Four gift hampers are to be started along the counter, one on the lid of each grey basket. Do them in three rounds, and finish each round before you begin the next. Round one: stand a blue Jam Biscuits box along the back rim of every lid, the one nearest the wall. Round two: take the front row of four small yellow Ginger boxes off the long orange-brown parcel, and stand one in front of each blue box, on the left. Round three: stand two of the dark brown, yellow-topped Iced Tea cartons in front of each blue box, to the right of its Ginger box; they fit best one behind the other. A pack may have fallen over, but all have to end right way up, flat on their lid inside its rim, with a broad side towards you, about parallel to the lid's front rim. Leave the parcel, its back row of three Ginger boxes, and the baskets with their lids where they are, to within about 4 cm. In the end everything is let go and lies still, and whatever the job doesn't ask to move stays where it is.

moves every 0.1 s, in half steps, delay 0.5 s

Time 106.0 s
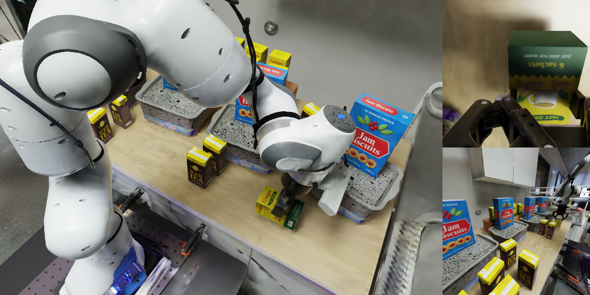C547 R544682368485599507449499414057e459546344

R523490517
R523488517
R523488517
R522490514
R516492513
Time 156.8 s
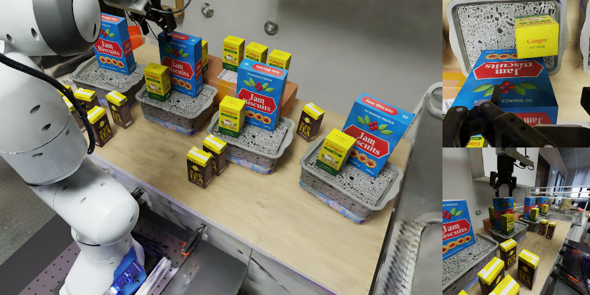C547 R455621481510599512415503552088e435544355

R556528580499490506500
R553538575499488506500
R550548571499488506500
R547552566499488506500
R529538550499488504500
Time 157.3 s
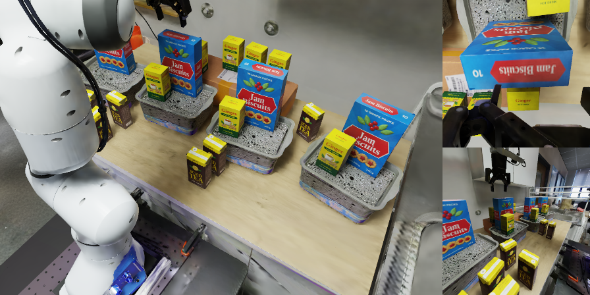C547 R466617493511599512415503553088e444548366

R522538543502490502500
R515534538502490500500
R512532533502490500500
R510532530502490500500
R505522525502490500500
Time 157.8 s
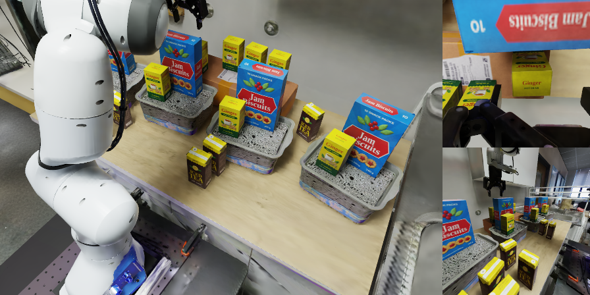C547 R477625504508599511414501551088e454554378

R502520523502490498500
R499518518502492498500
R497518516502492498500
R497520514502492498500
R498522512502492498500
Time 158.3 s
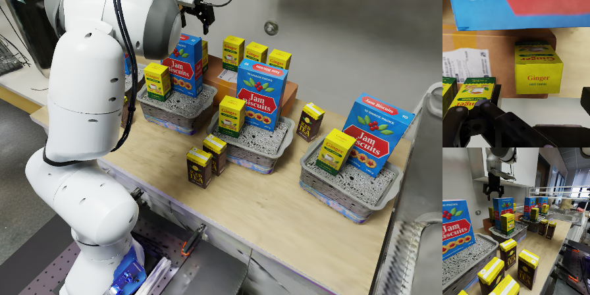C547 R481632509506599511413500550088e458559383

R498522512502492498500
R496518509502492498500
R497512507503492496500
R495508505503492496500
R495504505503492496500
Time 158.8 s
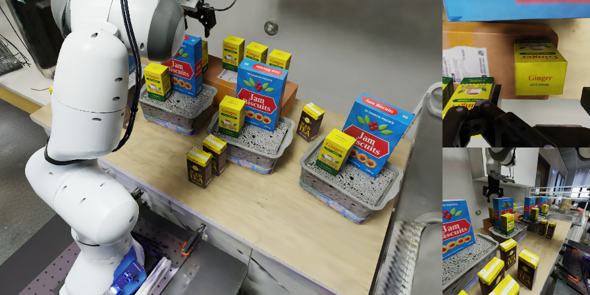C547 R482635510506599511413500549088e459560385

R493504503503492496500
R495506503502492498500
R494506499500494498500
R496502497
R497500495
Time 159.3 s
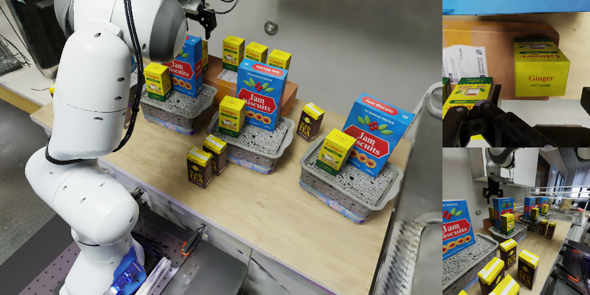C547 R482637511505599511413499549088e459561385

R497496495
R497496493
R497496493
R497496495
R496498497
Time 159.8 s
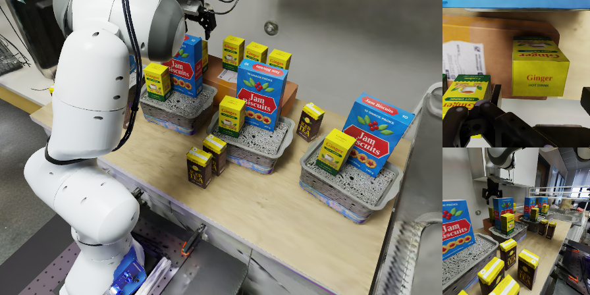C547 R482638512507599512411500546088e459561386

hold
hold
hold
hold
hold
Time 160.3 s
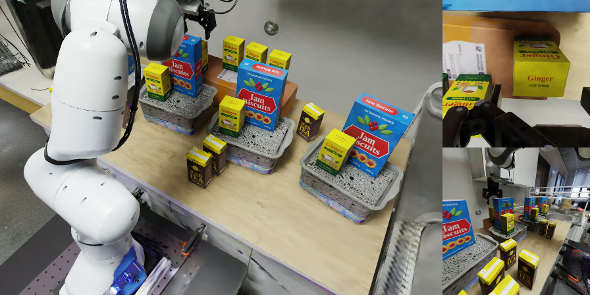C547 R482638512507599512411501546088e458561385

hold
R500518500
R500536502
R500552502
R502562502
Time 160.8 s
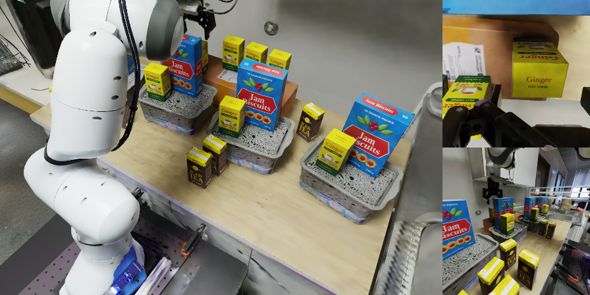C547 R481638512506599512411500546088e458561385

R501558504
R501550506
R500534508
R500520508
R502510509500502498460
R502506511500502498460
R502504511500502498460
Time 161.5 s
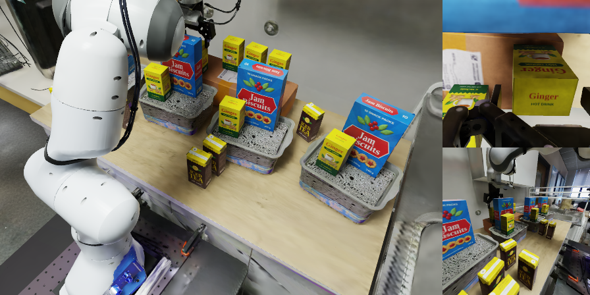C547 R481646511506599512411500546088e459561385

R502504511500502498460
R502504509500502498460
R502506509500502498460
R502506509500500498460
R502506509500500498460
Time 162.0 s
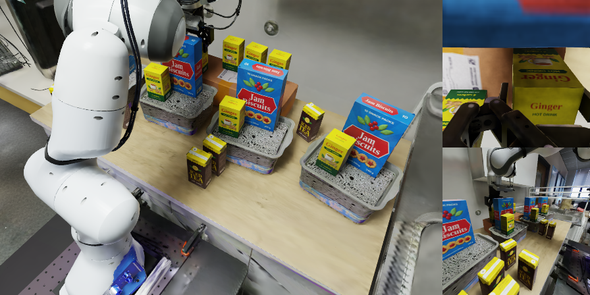C547 R481648511505599512411500545069e459561386

R502504509
R503504507
R501504506
R501504504
R500492502
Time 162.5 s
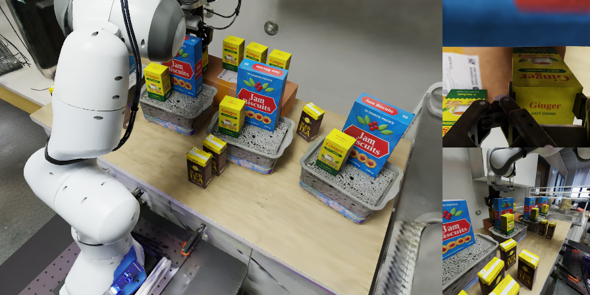C547 R481649511506599512411500546059e459561386

R498480502
R481460505500496502490
R466442506500492502490
R440432505498488500490
R422426504498484500490
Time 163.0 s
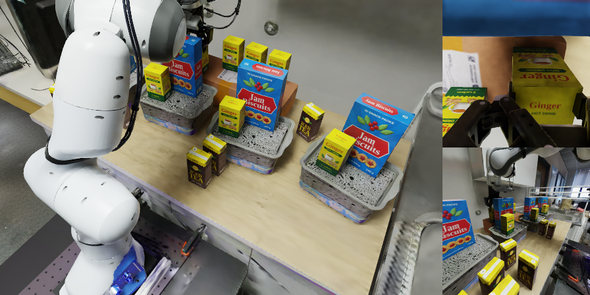C547 R481649512507599512411500546059e459562387

R414428502496482499490
R409432497496480499490
R410436493496478499490
R412438489496478499490
R412442479494476497490
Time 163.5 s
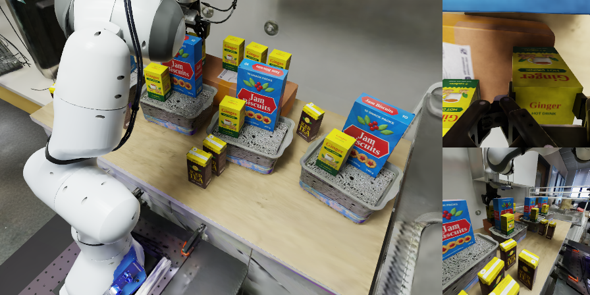C547 R477644515506599514410499544059e458562387

R412442471494476497490
R413444463494478497490
R419446446494480497490
R424450429494482497490
R434458406494484497490
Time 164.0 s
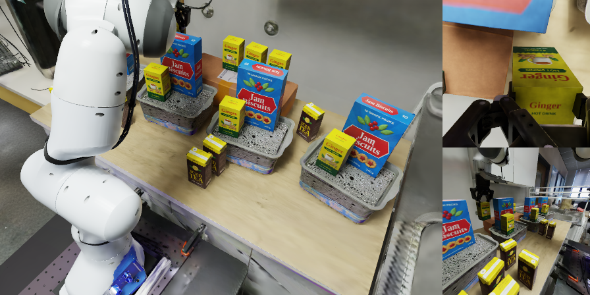C547 R460636519504599515406498535059e454562389

R440466387494486499490
R446472376494488499490
R447480372494492499490
R449488374496494499490
R448496378
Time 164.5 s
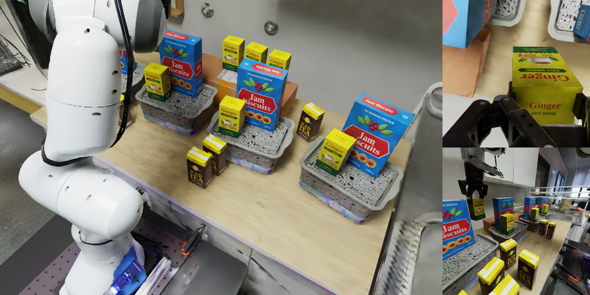C547 R444630517503599515403499525059e449559386

R439502395498498500490
R430506409500502500490
R419510436500506500490
R411512457500510502490
R410512473500512502490
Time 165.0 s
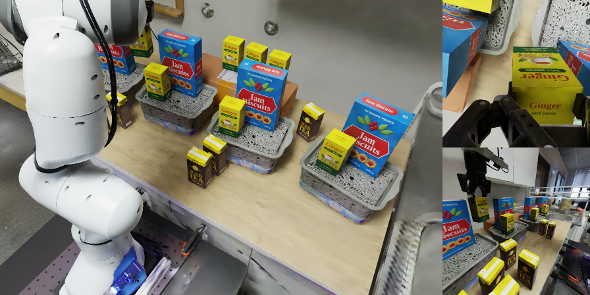C547 R432628503503599512402500520059e443552376

R412514489502512500490
R414516504502512500490
R418518513502512498490
R416520523500512500490
R416520533500512500490
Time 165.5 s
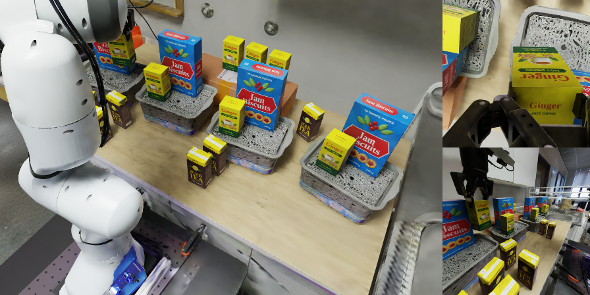C547 R417631494503599511402501522059e438548369

R418518535500510502490
R428520537500510502490
R441518532498508500490
R454514528498506500490
R470508519
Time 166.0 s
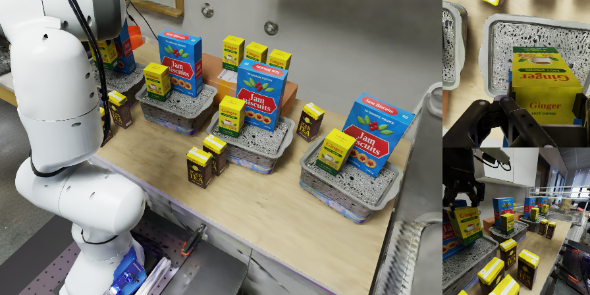C547 R401635495504599513404501529059e436551374

R482506511
R491504504
R496502499496504497490
R498500498
R498500498
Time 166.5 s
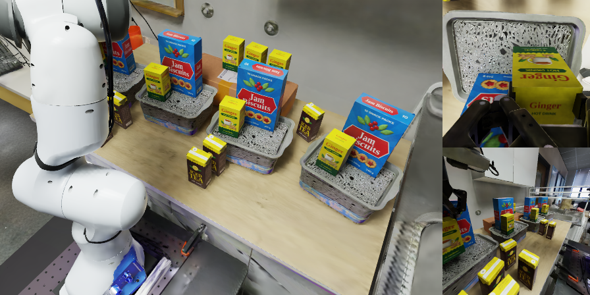C547 R388642502504599514406499534059e435556385

R498500498
R496500497
R499496496
R501490494
R503486494
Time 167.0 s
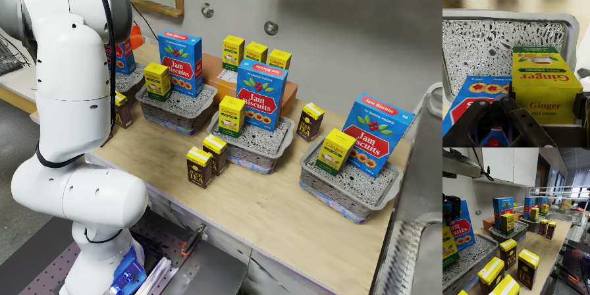C547 R385646505503599513406498535059e435560389

R505484493
R505482493
R505482493
R504484491
R506486489
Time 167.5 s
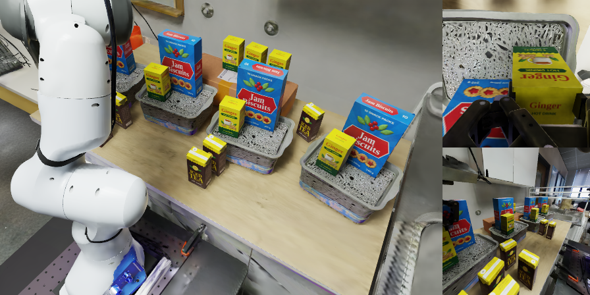C547 R384648505503599512407499536059e435561391

R506490489
R506492489
R503496493
R501500494
R499504494
R499504496
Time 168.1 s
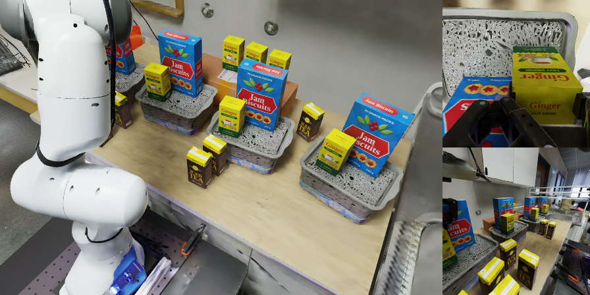C547 R384647506504599513407499536059e434561391

R497504495
R497504495
R499502496
R498502498
hold
hold
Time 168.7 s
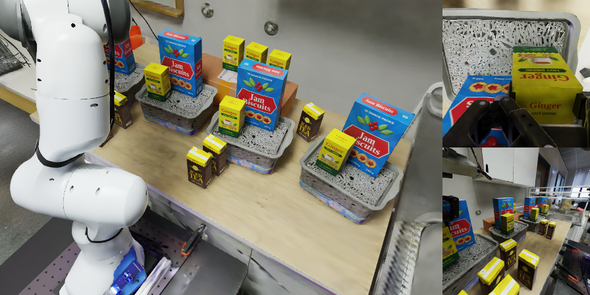C547 R385646505505599513407501536059e434560390

hold
hold
hold
hold
hold
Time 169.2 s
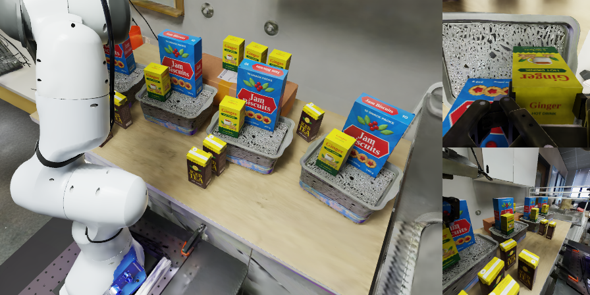C547 R385646504505599512407500536059e434560390

R498508500504502499490
R497516495506504499490
R497524493506504499490
R499526494504504499490
R501524496503506496490
R502518500503506496490
R502510502503504496490
R501506504
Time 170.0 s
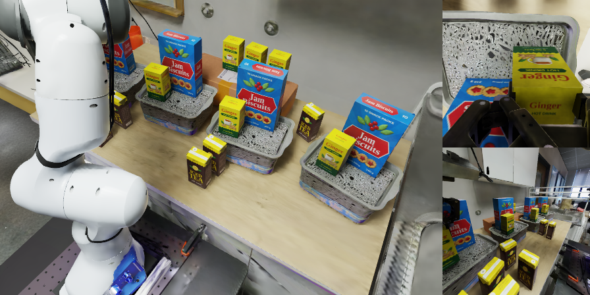C547 R384647504504599513406499535059e434560389

R501502504503504496529
R501502506503504496529
R501500506503504496529
R499500506503504496521
R499502506503504496511
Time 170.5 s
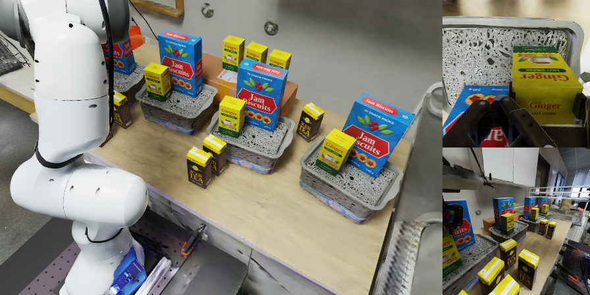C547 R384651503504599513407499536059e434560389

R499502504
R499502504
R502504502
R502504502
R500504502
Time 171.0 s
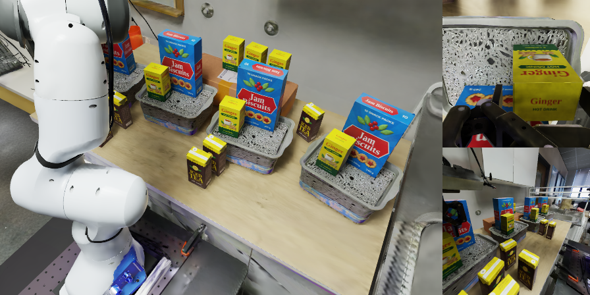C547 R384651503505599514407499537087e434559389

hold
R498504502
R498504502
R498492502
R498478502
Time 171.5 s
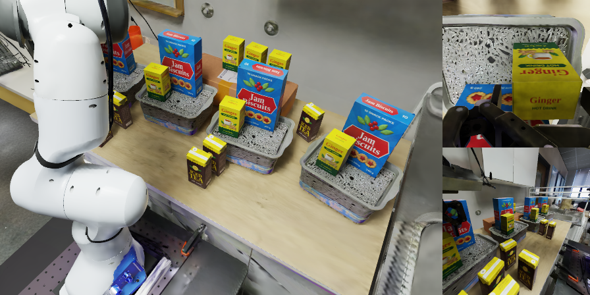C547 R384651504506599515407500538088e434559388

R497454493502498502500
R497434481
R499434451504494501500
R501442419504492503500
R506468391506492501500
R513490378508492501500
R520506375508492500500
R522518374511496498500
R522524376511498496500
R518526381511500496500
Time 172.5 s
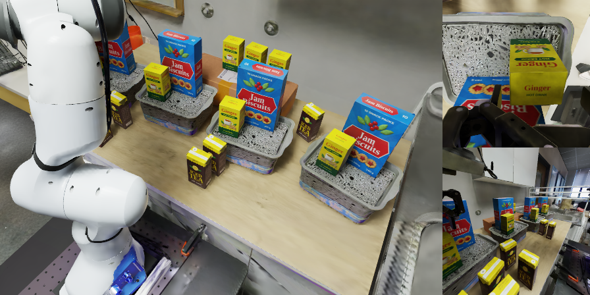C547 R383643501505598519407498537088e433556383

R510528384511506494500
R505530387511512494500
R498532392512516492500
R492536401512520492500
R490536415510520492500
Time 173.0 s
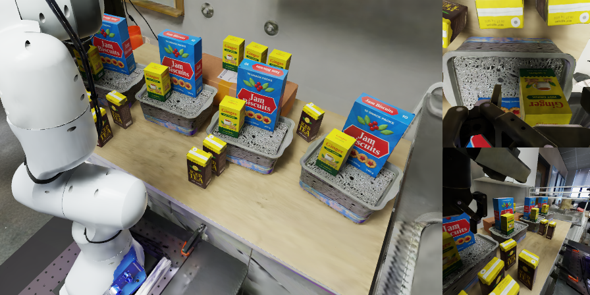C547 R382645483505597525406496534088e430547365

R491532431510520492500
R494528448508516491500
R497522461507514493500
R499516473505510495500
R501516482505508495500
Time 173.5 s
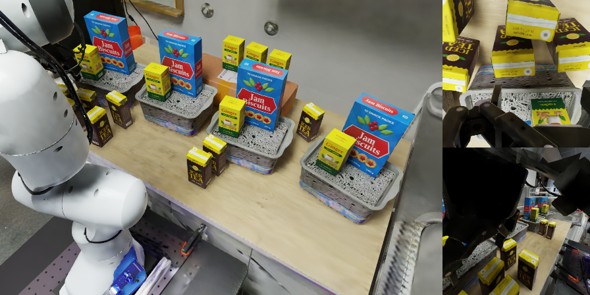C547 R380651466510595529408498540088e425544350

R504516489505504497500
R504518491
R503520493502502498500
R503522494
R501522494500502498500
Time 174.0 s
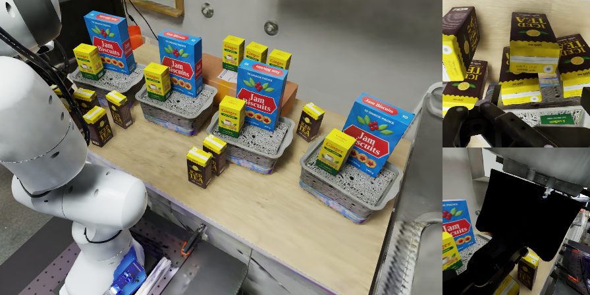C547 R377656457516594531412499548088e423544346

R500518498
R500514500
R502510500
R502506502
R502506502
